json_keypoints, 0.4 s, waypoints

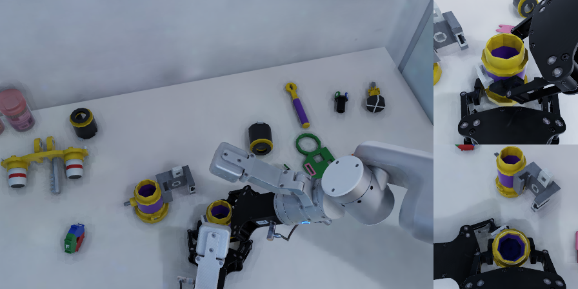R 497 -76 50, 32 63 -71, 88 -47 -2, 46. L 483 -71 15, 85 -36 -38, -38 -92 1, 70. Camera 205 -3 744, 53 -12 -84, -21 -98 0
{"right": {"points": [458.8, -151.4, 135.9, 467.3, -60.7, 51.0, 526.1, -91.7, 49.8]}, "left": {"points": [380.7, -28.4, 60.9, 466.0, -112.7, 15.8, 500.3, -30.0, 15.1]}}

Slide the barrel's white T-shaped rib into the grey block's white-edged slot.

{"right": {"points": [492.6, -148.9, 137.2, 520.3, -68.6, 51.8, 538.9, -77.8, 51.7]}, "left": {"points": [367.7, -5.8, 101.5, 445.1, -96.2, 53.9, 486.6, -16.1, 54.7]}}
